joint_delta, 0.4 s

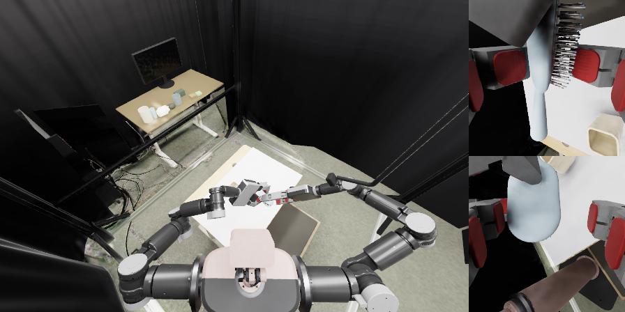R joints -131 -38 -64 102 -15 45 -8, 407 -148 300, 15 69 -70, 13 -72 -68, 106. L joints -143 -109 158 -90 -29 81 54, 451 -116 278, 32 -60 -73, -46 58 -67, 15. Camera -56 29 1293, 62 3 -78, 2 -100 -3

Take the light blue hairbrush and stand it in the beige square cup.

R586554467483468587518500 L500500500500500500500487
